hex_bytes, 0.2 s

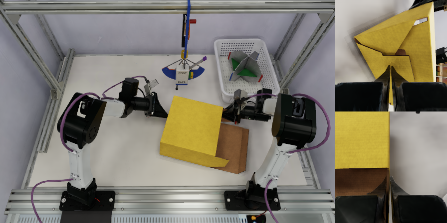R 218 885 517, -96 15 24, 25 5 97, 2. L -11 880 511, 93 36 11, 37 -84 -39, 0. Camera 954, -1 86 51, 100 1 0

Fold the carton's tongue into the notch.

8017EE8037EF8047A2FFF8008008007FC8067FBFFF
